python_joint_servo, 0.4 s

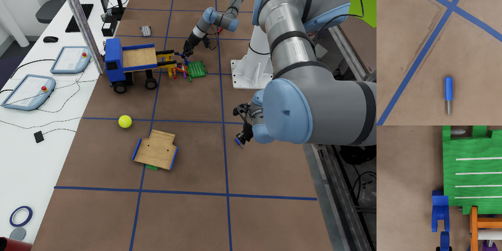R joints 20 -60 100 -74 74 244, 454 -87 74, 52 12 -85, -22 98 0, 9. L joints 5 -45 -123 -149 -86 -35, 120 554 79, 0 0 -100, -85 -52 0, 28. Camera 379 1118 998, 2 -57 -82, -100 -3 0
right.servo_j([0.350, -1.052, 1.739, -1.297, 1.288, 4.252])
right.gripper.move(0.009)
left.servo_j([0.087, -0.777, -2.148, -2.604, -1.501, -0.618])
left.gripper.move(0.028)

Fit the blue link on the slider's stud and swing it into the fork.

right.servo_j([0.349, -1.056, 1.732, -1.282, 1.282, 4.253])
right.gripper.move(0.000)
left.gripper.move(0.029)
